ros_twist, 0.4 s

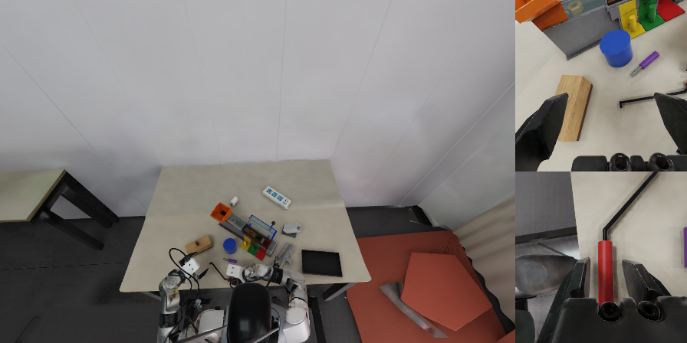R 188 114 18, -1 65 -76, 100 -7 -7, 30. L 232 250 132, 69 -44 -57, -69 -64 -34, 82. Camera -47 -39 1093, 65 4 -76, 3 -100 -3

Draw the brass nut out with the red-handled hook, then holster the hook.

right_twist: {linear: {x: 0.001, y: 0.000, z: -0.001}, angular: {x: 0.00, y: 0.00, z: 0.00}}
right_gripper: {position: 0.029}
left_twist: {linear: {x: 0.000, y: 0.000, z: 0.000}, angular: {x: 0.00, y: 0.00, z: 0.00}}
left_gripper: {position: 0.082}
